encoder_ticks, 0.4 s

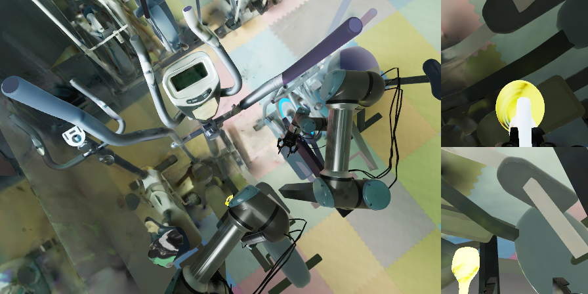R joints 52 -15 110 -134 -77 -162, 305 -379 642, -46 64 -62, -85 -51 11, 56. L joints 16 -9 120 -201 -90 -133, 235 61 595, 0 0 -100, -86 50 0, 15. Camera 366 86 2074, 15 -11 -98, -58 -81 0
2636,1876,3304,518,1169,206,56,2234,1947,3414,-240,1024,532,15

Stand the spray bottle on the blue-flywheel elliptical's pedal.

2960,1978,3019,904,1099,41,56,2176,1802,3305,10,1023,241,0
